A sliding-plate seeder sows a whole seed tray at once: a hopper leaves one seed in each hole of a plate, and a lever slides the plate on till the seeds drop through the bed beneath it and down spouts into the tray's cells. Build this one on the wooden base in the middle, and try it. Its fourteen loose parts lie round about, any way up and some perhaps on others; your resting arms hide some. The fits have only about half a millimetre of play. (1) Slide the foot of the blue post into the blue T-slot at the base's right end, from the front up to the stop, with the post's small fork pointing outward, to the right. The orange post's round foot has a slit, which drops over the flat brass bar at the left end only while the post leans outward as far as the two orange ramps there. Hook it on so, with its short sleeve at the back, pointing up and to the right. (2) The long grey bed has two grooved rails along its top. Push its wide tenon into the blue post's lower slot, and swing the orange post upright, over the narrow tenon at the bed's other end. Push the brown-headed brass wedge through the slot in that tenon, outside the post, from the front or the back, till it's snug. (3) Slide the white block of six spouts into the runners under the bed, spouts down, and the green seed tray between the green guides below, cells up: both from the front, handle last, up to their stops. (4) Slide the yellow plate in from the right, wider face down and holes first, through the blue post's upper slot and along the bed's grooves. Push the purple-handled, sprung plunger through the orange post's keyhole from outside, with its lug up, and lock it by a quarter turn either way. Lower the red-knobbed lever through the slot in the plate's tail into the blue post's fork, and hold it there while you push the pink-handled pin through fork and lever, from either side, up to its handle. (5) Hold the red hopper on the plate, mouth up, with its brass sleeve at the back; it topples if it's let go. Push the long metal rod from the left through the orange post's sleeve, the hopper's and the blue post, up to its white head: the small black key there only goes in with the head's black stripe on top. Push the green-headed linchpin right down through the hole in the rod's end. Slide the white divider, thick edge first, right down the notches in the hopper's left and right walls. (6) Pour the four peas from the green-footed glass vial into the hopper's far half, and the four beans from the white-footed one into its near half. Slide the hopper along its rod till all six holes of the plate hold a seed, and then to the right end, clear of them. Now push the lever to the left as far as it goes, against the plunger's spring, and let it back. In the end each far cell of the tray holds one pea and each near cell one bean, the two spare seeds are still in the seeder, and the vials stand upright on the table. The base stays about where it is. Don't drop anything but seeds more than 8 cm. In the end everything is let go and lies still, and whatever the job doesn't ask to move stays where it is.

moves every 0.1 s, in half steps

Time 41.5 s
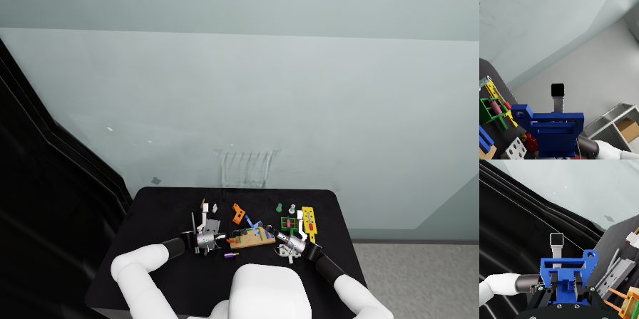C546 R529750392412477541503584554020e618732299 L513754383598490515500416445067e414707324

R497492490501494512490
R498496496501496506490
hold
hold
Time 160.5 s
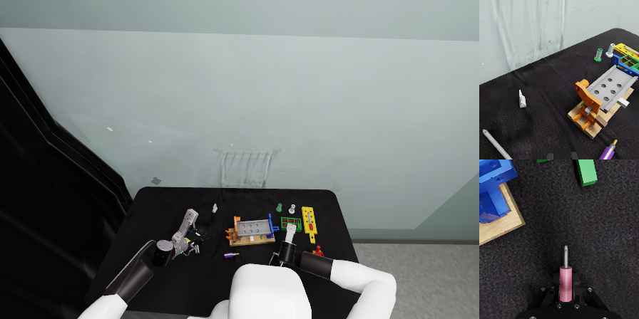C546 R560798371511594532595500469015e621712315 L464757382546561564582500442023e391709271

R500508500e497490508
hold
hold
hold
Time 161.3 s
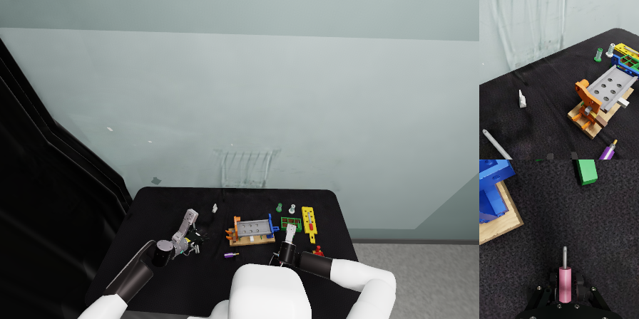C546 R560798371511594532595500469023e621710316 L464757382546561564582500442023e391709271

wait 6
R497478494
R495456488
R516438519498496500500
R537432549494492503500
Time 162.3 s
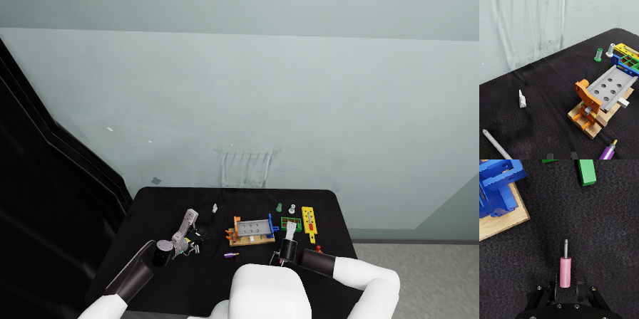C546 R560790371509595529596499472023e622707316 L464757382546561564582500442023e391709271

R551446572494494501500
R551464572494494501500
R546478564494494501500
R546478564494494501500
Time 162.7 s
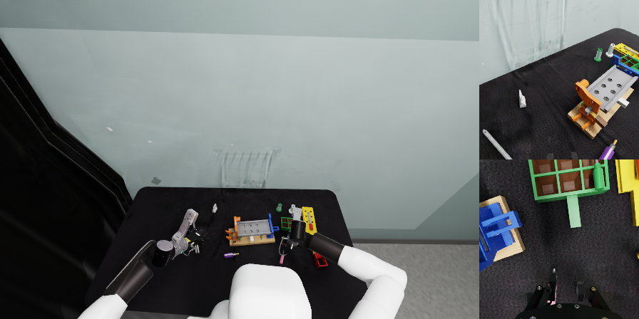C546 R569784384507597525598499478023e623701317 L464757382546561564582500442023e391709271

R546478564492494501500
R542478564494494503500
R542478566494494503500
R542480564492492501500
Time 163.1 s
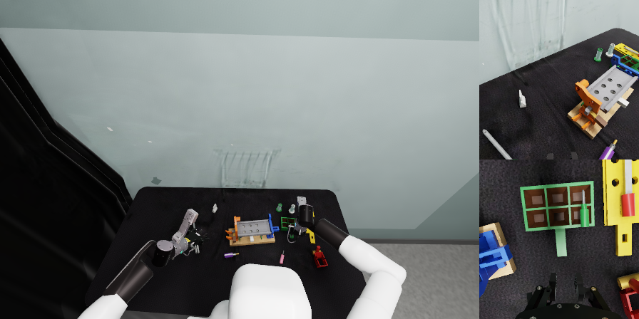C546 R577780396504598519599499485023e621698320 L464757382546561564582500442023e391709271

R540480563494494501500
R526486538
R523494532498498500500
R521500532496496500500
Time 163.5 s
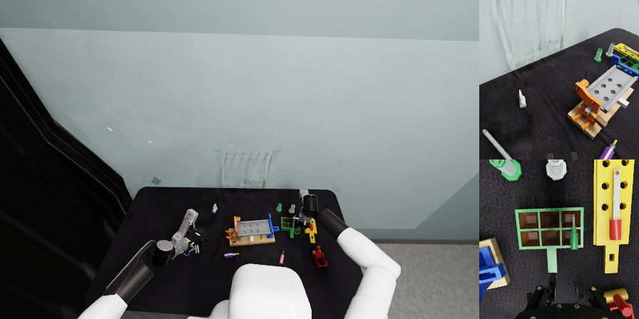C546 R582778404502599516599499489023e617697324 L464757382546561564582500442023e391709271

R523498534496498500500
R519498528
R516498523498498500500
R509498513
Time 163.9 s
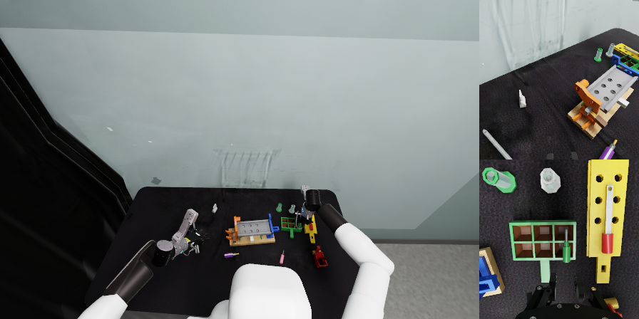C546 R585778408502599514600500491023e613697327 L464757382546561564582500442023e391709271

R505504508
R505512506
R504516504
R504518502
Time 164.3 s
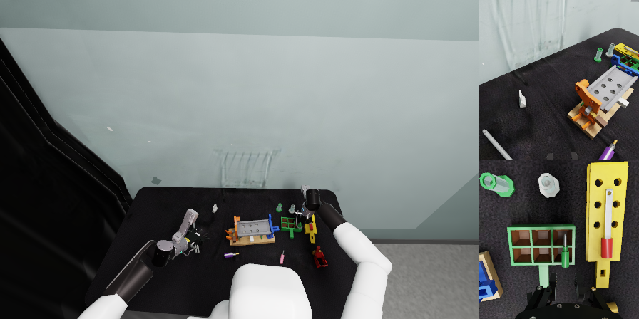C546 R586779410502599515600500491023e612697327 L464757382546561564582500442023e391709271

R502518502
R504514500
R502508498
R502504500
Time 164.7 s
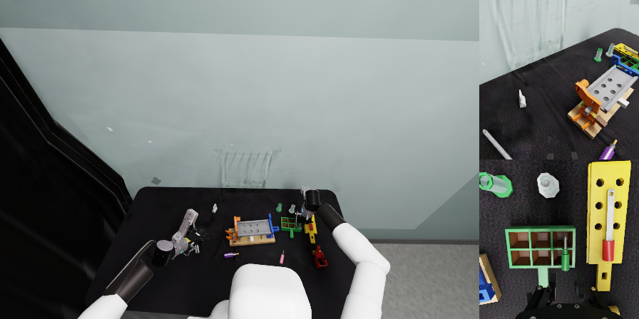C546 R586781410502599515600500491023e611698328 L464757382546561564582500442023e391709271

R502502500
hold
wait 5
R502516502
R502530504
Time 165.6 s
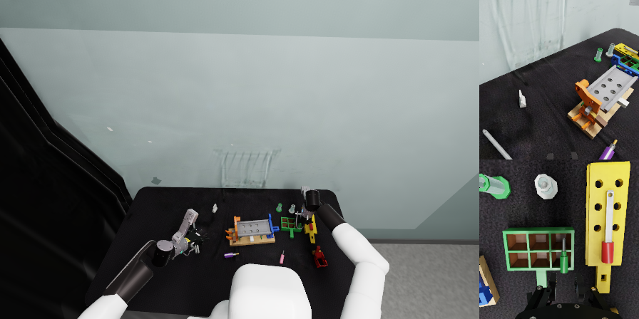C546 R587783411502599515600499490023e611699328 L464757382546561564582500442023e391709271

R498532502
R496526500
R498522500
R500520502
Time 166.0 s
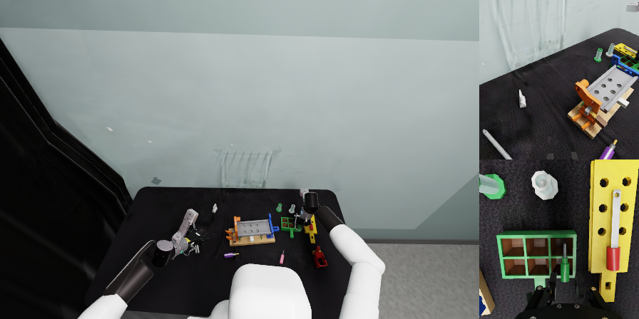C546 R587788411502599514600500490023e609701329 L464757382546561564582500442023e391709271

R500518502
R498510500
R498510500
R498512502
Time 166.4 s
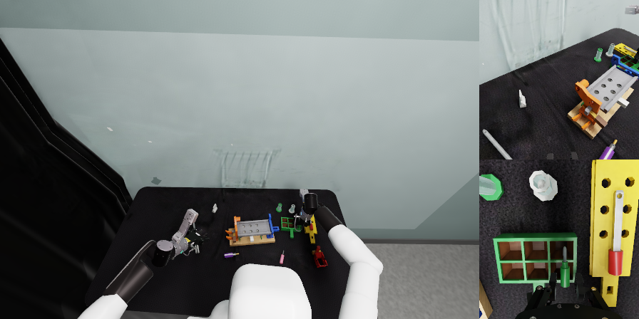C546 R587790411502599514600500490023e608702329 L464757382546561564582500442023e391709271

R498514500
R498508500500498500477
R498504500500498500477
R500502500500500500487
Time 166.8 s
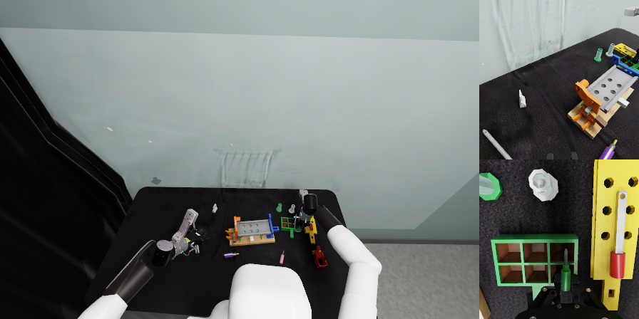C546 R586791412502599514600500491011e607703329 L464757382546561564582500442023e391709271

R500500500500500500490
R500500500500500500490
R500500500500500500490
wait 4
R500480498
R498458496
R495460472502492500490
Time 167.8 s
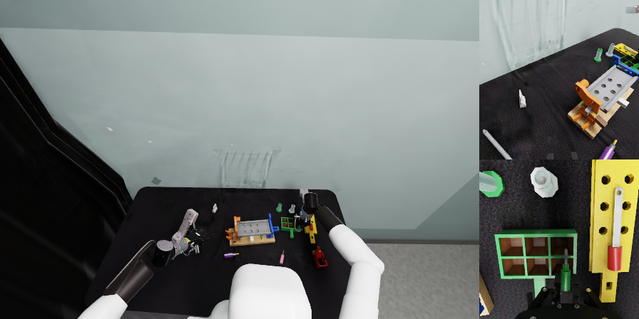C546 R586787410502599514600499492011e610701328 L464757382546561564582500442023e391709271

R491476445504486502490
R492492440504488502490
R492506436504486500490
R490514433504484500490
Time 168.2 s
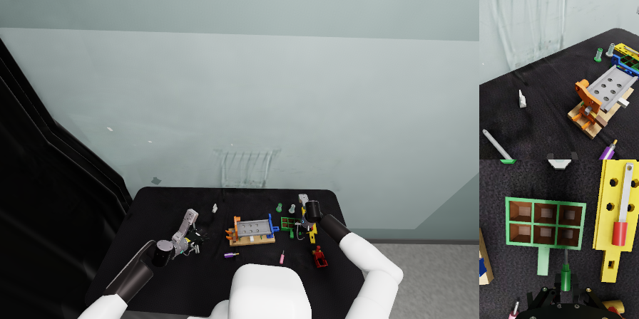C546 R584786399500598517600500501011e621700320 L464757382546561564582500442023e391709271

R490516433502484500490
R492516432504484500490
R489516431504484502490
R492518432502486502490
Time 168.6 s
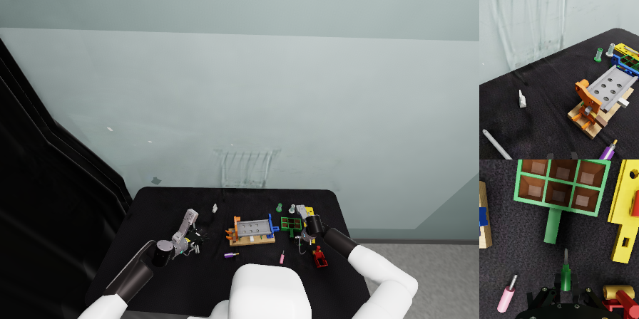C546 R582789386498598520599500512011e628700312 L464757382546561564582500442023e391709271

R494510460502492500490
R495510468502492500490
R495510470502492500490
R497512466500492500490
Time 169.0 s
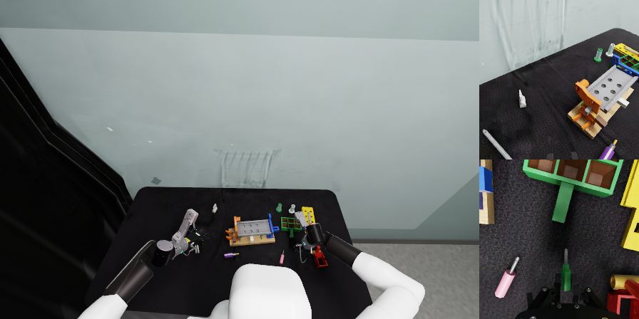C546 R581791379497598521598500518011e631701307 L464757382546561564582500442023e391709271

R496508474502494500490
R498510480
R498510482
R499510486
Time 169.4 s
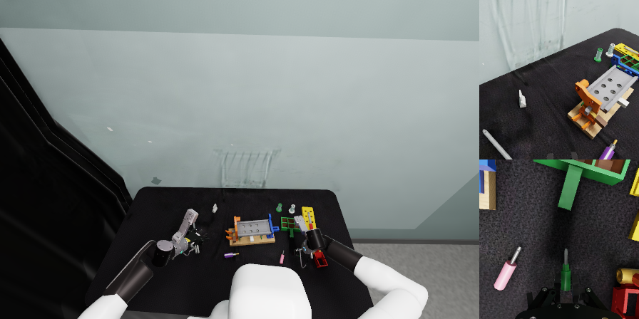C546 R581793375496598522598499520011e633701305 L464757382546561564582500442023e391709271

R497508488
R499512492
R500514496
R500510500
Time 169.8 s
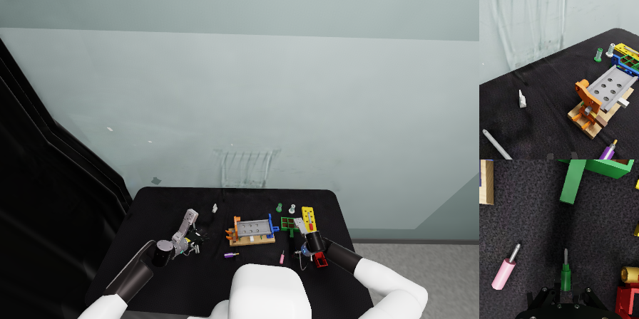C546 R580796374496598522598499520011e633702305 L464757382546561564582500442023e391709271

hold
hold
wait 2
R500506500
R500512500500498500490
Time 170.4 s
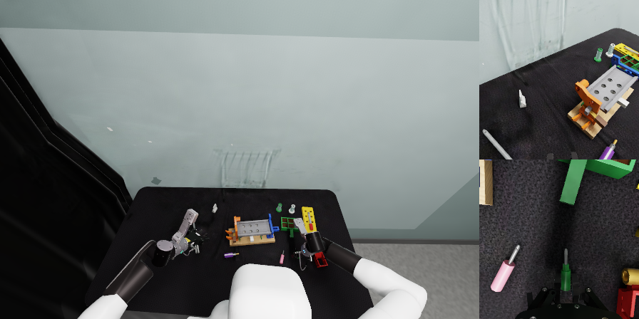C546 R580796374496598522598499520011e633702305 L464757382546561564582500442023e391709271

R500510500
R500508498
R500510498
R502508498
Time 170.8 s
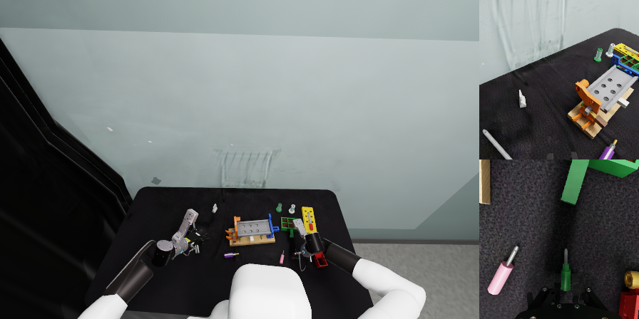C546 R580798374496598522598499521011e632703305 L464757382546561564582500442023e391709271

hold
hold
hold
R500500500500500498514
R500500500500500498509
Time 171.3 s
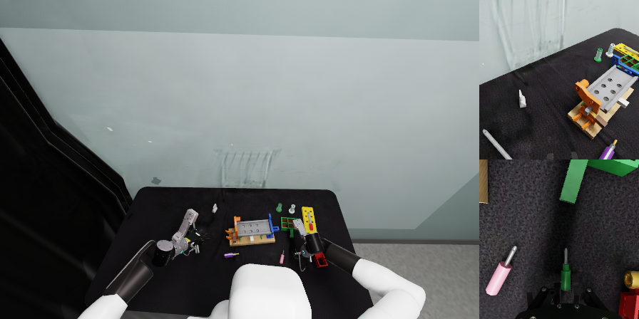C546 R581799374497598521598499521016e632703305 L464757382546561564582500442023e391709271

R498500500500500500507
hold
hold
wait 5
R502480496
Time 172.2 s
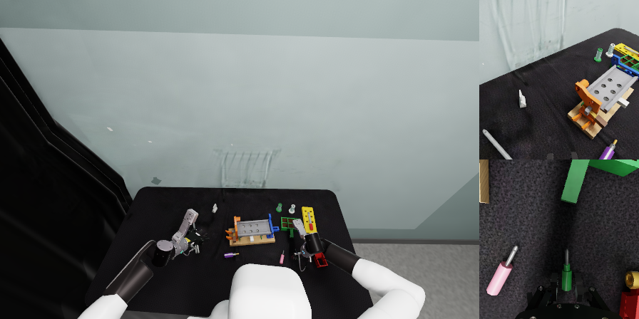C546 R580798374497598521598499520020e632702305 L464757382546561564582500442023e391709271

R501458492
R495442513508506499500
R491438533514512501500
R484450548520516504506
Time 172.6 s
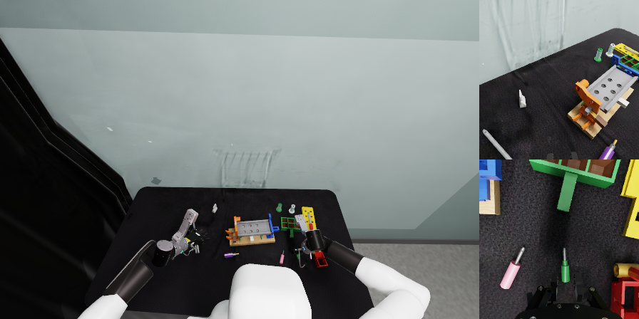C546 R580788377498596528599498514021e633700304 L464757382546561564582500442023e391709271

R485464556524520504506
R483478556524522504506
R479486550522518504500
R485494532514512503500
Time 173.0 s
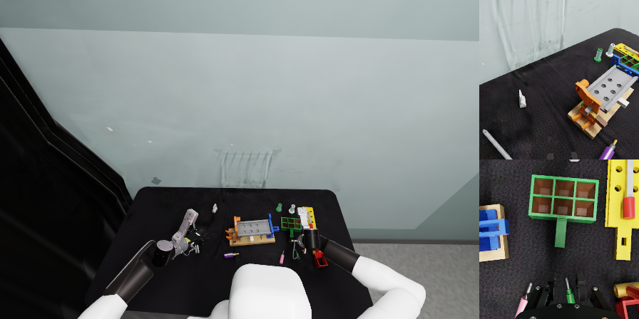C546 R577783388501590543600499499027e632701306 L464757382546561564582500442023e391709271

R490500525510508501500
R493502529508508501500
R490502527508508501500
R492502523508508501500
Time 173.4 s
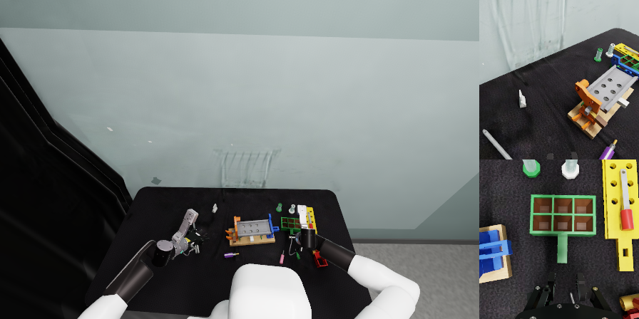C546 R576783394504587549600500493027e630703308 L464757382546561564582500442023e391709271

R493502513
R497508506
R499512506
R499516506
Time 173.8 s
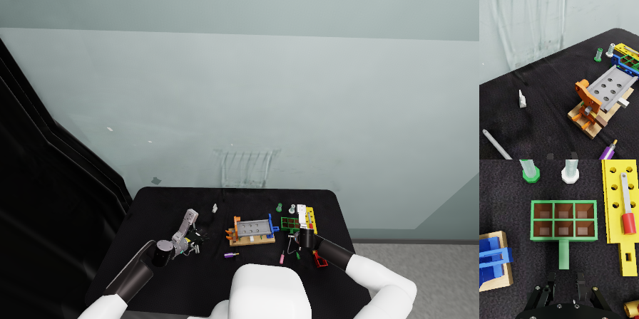C546 R576784395504587550600500491027e629704309 L464757382546561564582500442023e391709271

R498516504
R498516504
R496510502
R498506498
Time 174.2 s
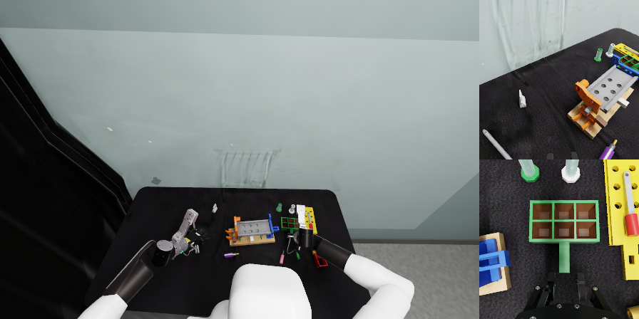C546 R576787396504587550600500491027e628705310 L464757382546561564582500442023e391709271

hold
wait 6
R499514508
R501524514
R501528514
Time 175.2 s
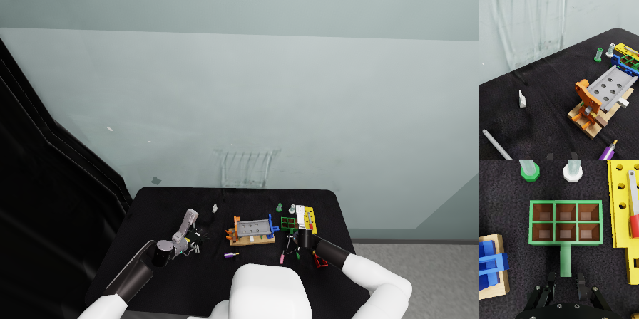C546 R576790398504587550600501492027e627706311 L464757382546561564582500442023e391709271

R503522512
R501518510
R501516510
R501516508
